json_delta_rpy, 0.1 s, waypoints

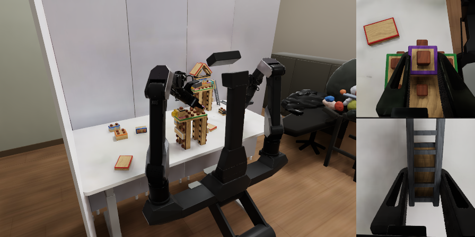R 320 -413 68, 38 0 -93, -1 -100 0, 31. L 225 -16 206, -4 -80 -60, -100 6 -1, 31. Camera -638 602 613, 79 -45 -41, -49 -87 0

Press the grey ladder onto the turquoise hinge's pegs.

{"right": {"position": {"x": -0.5, "y": 0.8, "z": -5.2}, "rotation": {"roll": -0.1, "pitch": -0.4, "yaw": 0.1}, "grip": 0.00}, "left": {"rotation": {"roll": 0.8, "pitch": 0.0, "yaw": -0.1}, "grip": 0.00}}
